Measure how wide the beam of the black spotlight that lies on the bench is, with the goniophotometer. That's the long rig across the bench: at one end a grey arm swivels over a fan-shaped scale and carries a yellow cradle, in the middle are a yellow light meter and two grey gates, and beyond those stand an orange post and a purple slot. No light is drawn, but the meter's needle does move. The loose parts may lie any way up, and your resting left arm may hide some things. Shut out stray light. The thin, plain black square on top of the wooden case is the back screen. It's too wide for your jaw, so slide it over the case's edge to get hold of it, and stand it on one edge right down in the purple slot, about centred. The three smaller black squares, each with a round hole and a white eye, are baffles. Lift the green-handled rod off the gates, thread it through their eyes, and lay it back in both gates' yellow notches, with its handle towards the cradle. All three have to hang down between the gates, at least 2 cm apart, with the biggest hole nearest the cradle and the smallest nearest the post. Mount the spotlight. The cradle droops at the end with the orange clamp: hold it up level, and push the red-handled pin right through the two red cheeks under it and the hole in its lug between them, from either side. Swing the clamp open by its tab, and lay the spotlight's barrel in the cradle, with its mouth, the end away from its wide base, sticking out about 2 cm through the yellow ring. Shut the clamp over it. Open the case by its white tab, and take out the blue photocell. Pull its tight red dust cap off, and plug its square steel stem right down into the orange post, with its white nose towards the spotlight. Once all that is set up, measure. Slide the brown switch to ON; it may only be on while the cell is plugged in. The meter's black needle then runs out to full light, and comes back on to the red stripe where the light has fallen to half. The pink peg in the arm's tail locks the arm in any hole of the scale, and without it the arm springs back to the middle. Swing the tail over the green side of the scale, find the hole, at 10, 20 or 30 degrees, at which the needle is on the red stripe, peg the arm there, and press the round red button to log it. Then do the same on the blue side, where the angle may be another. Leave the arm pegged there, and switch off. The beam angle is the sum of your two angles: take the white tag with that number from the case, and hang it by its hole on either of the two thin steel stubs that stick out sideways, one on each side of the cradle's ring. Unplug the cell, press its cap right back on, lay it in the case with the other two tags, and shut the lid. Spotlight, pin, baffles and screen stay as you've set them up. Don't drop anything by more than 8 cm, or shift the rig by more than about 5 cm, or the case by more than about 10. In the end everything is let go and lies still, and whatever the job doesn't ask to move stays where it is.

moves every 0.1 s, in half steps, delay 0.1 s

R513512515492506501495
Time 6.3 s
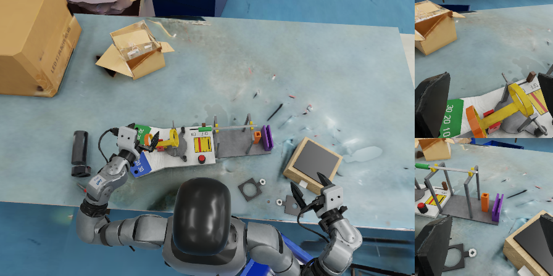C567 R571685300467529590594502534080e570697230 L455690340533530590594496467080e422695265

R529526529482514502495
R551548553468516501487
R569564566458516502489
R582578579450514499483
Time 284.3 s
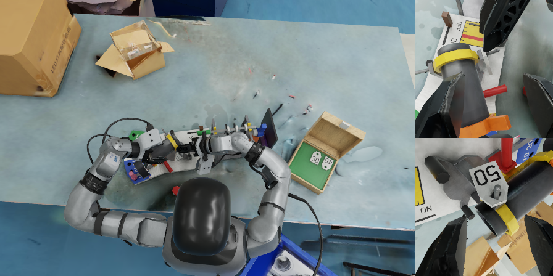C567 R483715332433572518427441466051e552684303 L469703325566572521534497406052e421675274

R513478507 L493488513506496499500
R504486502 L493488513506494499500
R500494500 L493484515506494499500
R500494502 L495484515506496499500
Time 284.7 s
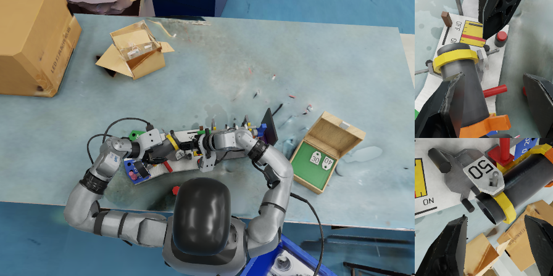C567 R484713333433572518427441466051e553682303 L468704325566572521534496406052e421675274

R500494502 L493486513506496499500
R500494502 L493488513506496499500
R500494500 L493486515506496499500
R500494500 L493482515508496499500
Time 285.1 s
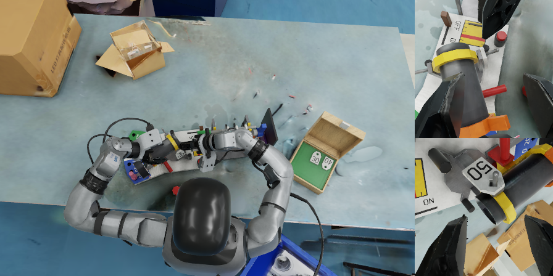C567 R484713333433572518427441466051e553682303 L469704325566572521534496406052e421675274

R500494500 L493486515506496499500
R500494500 L491488513506494499500
R500494500 L493484515508494499500
R500496502 L493486515506494499500
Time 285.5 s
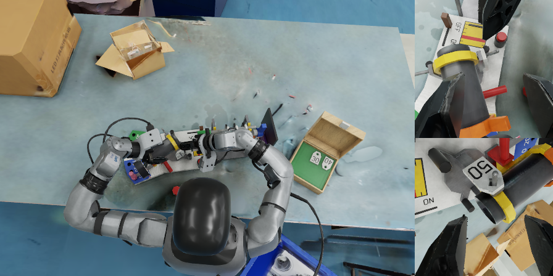C567 R484713333433572518427441466051e553682303 L469704325566572521534496406052e421675274

L493482515508496499500
L493486513506496499500
L493486513506496501500
L493482515508496501500
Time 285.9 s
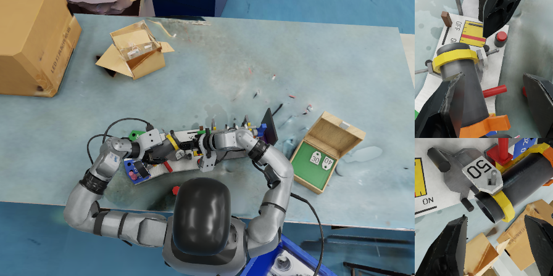C567 R484713333433572518427440466051e553682303 L469704325566572521534496406052e421675274

L493486513506496499500
L493488513504496500500
L495486515506496499500
L493486515506496499500
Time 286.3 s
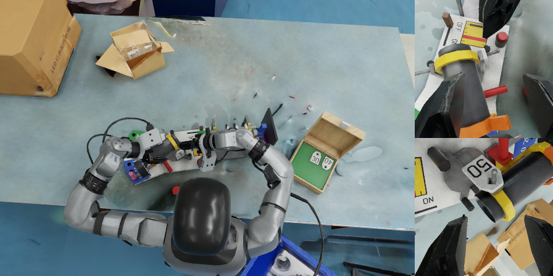C567 R484713333433572518427440466051e553682303 L469703325566572521534497406052e421675274

L493488513506494499500
L493488513506494499500
L493484515506496499500
L495484515506496499500
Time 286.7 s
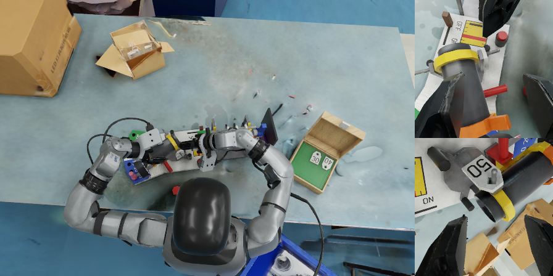C567 R484713333433572518427440466051e553682303 L469704325566572522534497406052e421675274

L493486513506496499500
L493488513504496500500
L493486513506496499500
L493484515508496499500e500506502
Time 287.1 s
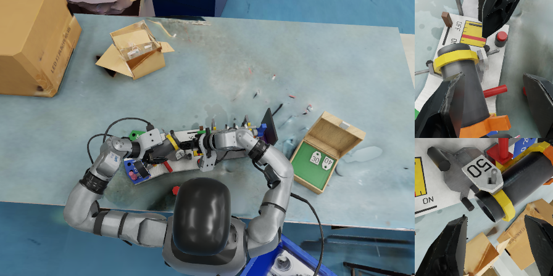C567 R484713333433572518427440466051e553682303 L469703325566572521534497406052e421675274

L491488513506494497500
L493484515508494499500
L491486515506496501500
L493486515506496501500
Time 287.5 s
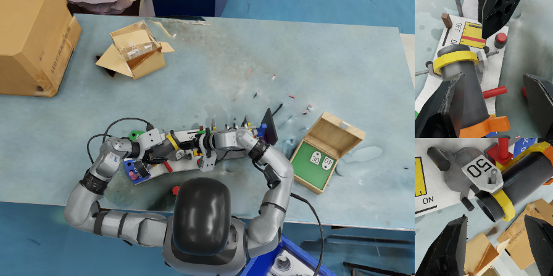C567 R484712333433572518427440466051e553682303 L469703325567571521534496406052e421676274

L493488513506496499500
L491488513506494499500
L491486515508496499500
L493482515508496499500
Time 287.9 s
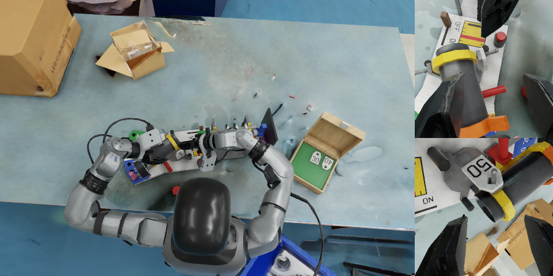C567 R484712333433572518427440466051e553682303 L469704325567571521534496406052e421675274

L493486515506496501500
L493486515506496501500
L493488513506496499500
L491490513506494499500
